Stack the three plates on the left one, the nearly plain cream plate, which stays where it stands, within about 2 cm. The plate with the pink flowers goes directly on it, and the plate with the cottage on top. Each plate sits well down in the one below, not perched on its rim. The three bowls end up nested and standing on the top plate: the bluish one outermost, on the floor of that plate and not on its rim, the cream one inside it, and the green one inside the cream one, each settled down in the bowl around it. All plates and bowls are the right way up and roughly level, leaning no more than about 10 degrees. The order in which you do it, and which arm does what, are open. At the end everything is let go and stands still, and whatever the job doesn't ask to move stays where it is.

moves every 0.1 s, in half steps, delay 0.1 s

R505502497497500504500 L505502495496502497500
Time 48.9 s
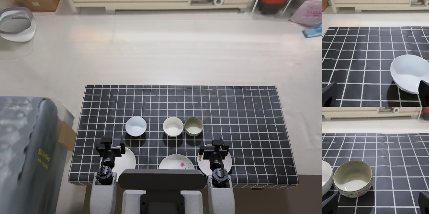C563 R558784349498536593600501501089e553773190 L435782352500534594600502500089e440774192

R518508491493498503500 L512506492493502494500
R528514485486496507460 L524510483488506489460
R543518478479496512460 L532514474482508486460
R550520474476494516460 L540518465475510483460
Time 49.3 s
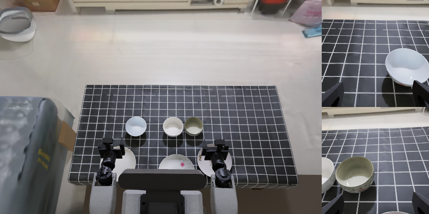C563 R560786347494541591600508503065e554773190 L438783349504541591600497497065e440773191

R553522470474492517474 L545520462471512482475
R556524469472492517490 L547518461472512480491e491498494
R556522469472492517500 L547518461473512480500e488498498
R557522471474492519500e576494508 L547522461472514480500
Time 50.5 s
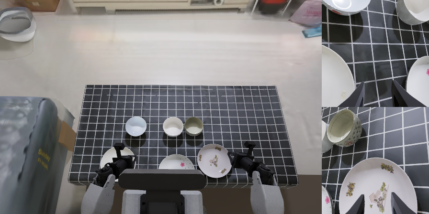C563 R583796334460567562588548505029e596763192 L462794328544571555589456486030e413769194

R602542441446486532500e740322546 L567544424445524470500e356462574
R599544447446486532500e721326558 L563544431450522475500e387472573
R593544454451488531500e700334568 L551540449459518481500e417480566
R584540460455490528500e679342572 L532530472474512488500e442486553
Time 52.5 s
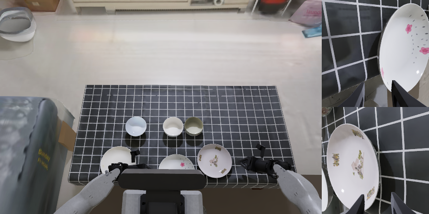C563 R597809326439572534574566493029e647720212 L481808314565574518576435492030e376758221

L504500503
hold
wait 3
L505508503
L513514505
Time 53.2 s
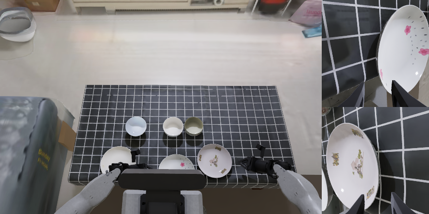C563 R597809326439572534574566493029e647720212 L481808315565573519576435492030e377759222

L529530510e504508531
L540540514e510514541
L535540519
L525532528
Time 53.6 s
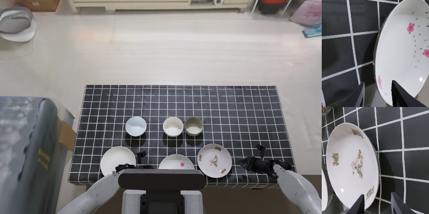C563 R597809326439572533574566493029e647720212 L488816316565574518576435492030e380761226

L529526516
L531522506e509508526
L519514506e496500528
L508508510
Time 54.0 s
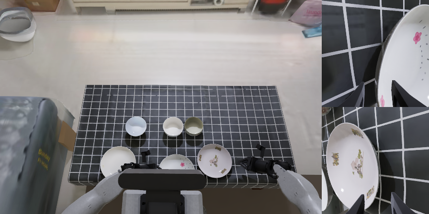C563 R597809326439572533574566493029e647720212 L494821317566573518575435492030e384764229

L493502515502498500470
L495502505500498500470
L498500500500500500484
L500496502500500498495
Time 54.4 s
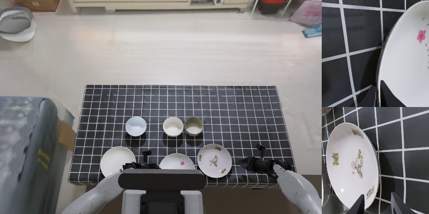C563 R597809326439572533574566493029e647720212 L494822318565574519576435492005e384765231

L500496500500500498495
L500496500498500498495
L500482500
L502468500
L504444501
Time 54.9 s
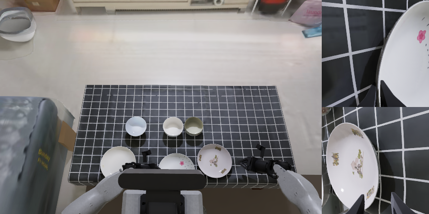C563 R597809326439572533574566493029e647720212 L493821318564575518577436493005e383764232

L510424502501500494495e476482517
L512428502504500493495e473482521
L509440506503502495495
L503466507
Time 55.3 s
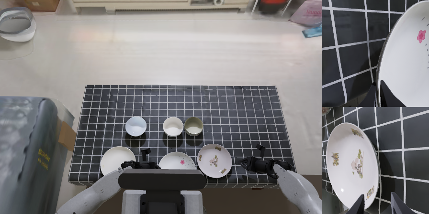C563 R597809326439572533574566493029e647720212 L493811317564574518576436493005e380762233

L505480505
L507486504
L510486502
L510486502
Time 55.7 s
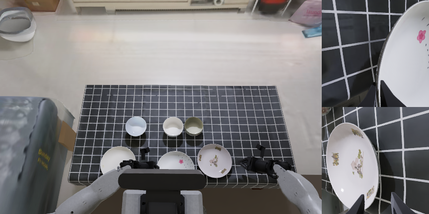C563 R597809326439572533574566493029e647720212 L492810318563575518577437493005e379761234

L510486502
L508488502
L505492503
L502496502
hold
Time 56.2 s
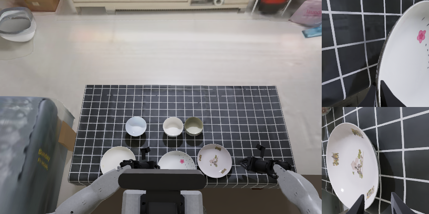C563 R597809326439572533574566493029e647720212 L493809318564574518576436492005e379761234

hold
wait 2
R496508501 L491500502
R489516504 L481498504
R480530510e506502530 L452500506
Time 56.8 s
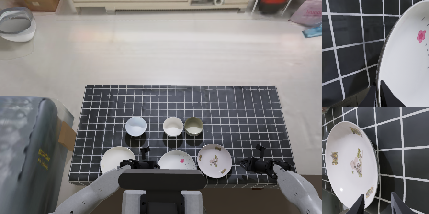C563 R596811325439572532575566493029e647720213 L493808319565573518575435492005e378760234

R475532523e502512537 L432502504501500504495
R479528524 L413510504501500506495
R488514536507500497500 L413510504501500506495e434436503
R487508532e496516522 L429508499e444442505
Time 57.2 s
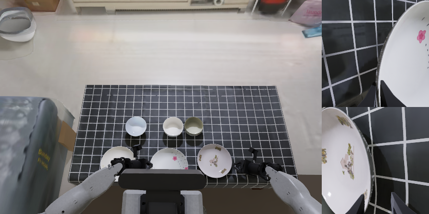C563 R591818327439573532575566493029e646724217 L480806321566573520575434492005e369752234

R484512517e500506520 L425508505501500506495
R489512512 L418506510501500506495
R496508518 L423504507
R497500522 L420508502499500506495
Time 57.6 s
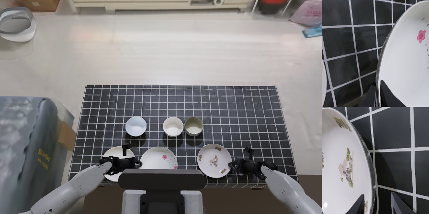C563 R588822327439573531575566493029e645726220 L467806323565573520576435491005e360742234

R495500513e505496515 L416510503499500506495
R494502509e507492516 L417510505499500506495
R499500506500500500471 L417508507501500506495
R506494511502502500471 L415506507501500506495e460430506
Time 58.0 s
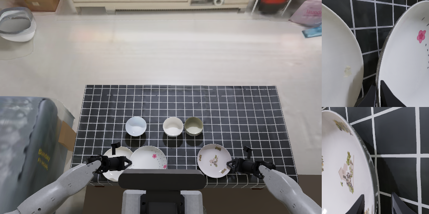C563 R586824327438572531574567493023e645727221 L455806324564574521576436491005e353733234

R507492514502502500484 L417506505499500506495e463432509
R505498507500500498495 L412508508498500508495
R505498507502500498495e508488512 L412506508501500506495
R505498507502500498495e509484514 L421506506501500506495
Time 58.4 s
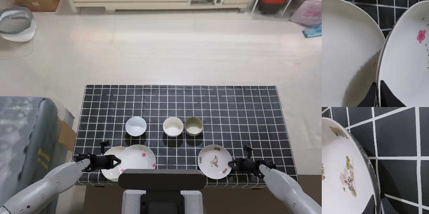C563 R586823328438572531574567493006e645727222 L440805326564574521577437490005e347720235

R506494511 L417512505498500508495
R503498505 L414516509501500506495
L431512508
R498486500 L435522507501498506495
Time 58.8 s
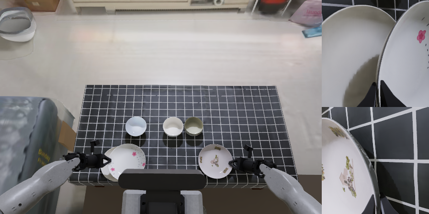C563 R587823328439572532575566493006e646725223 L428807327563575521578438490005e344713236

R498474500 L442526504
R500476500 L456522503
R492466498 L469522500
R484460497499500506495 L482520498
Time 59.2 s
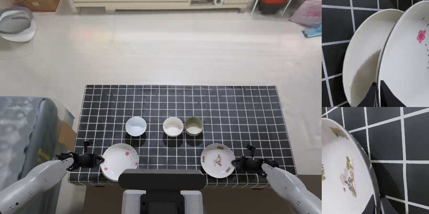C563 R590821329442575532577563492006e648721224 L420810329561576522579439490005e343710236

R482456498500500508495 L482518500
R488464498e518458514 L483518503
R490472498e516464513 L487512501
R489474496 L489508502
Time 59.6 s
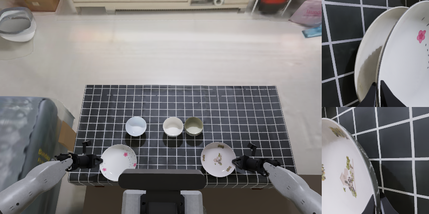C563 R590815329442574532577564492006e651715225 L417813328561576521579439490005e343711236

R486474499 L489508502
R484474499 L489510502
R484476497 L490508500
R486478497 L492506500
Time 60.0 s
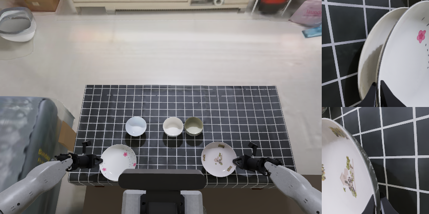C563 R590813329441574533576564492006e652711226 L417814329561576522579439490005e343712236

R488484498 L492506500
R488488498 L490506500
R486490499 L492504500
R486490499 L492502500
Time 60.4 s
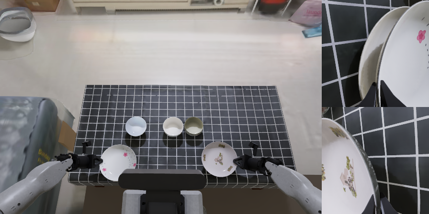C563 R590811328442574532577564492006e653709227 L417814329561576521579439490005e344713236

R485490501 L492502500
R485490501 L494502501
R488490500
R494494501
hold
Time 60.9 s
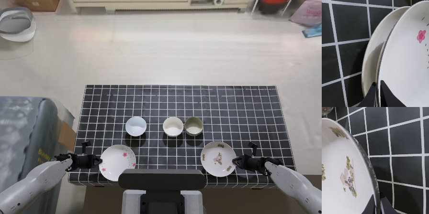C563 R588810328440573532575565492006e653709227 L416815329561576521579440490005e344713236

hold
hold
R489496502 L500504500
R477492501500498500495 L498508502
R453484502500494500495 L498514502
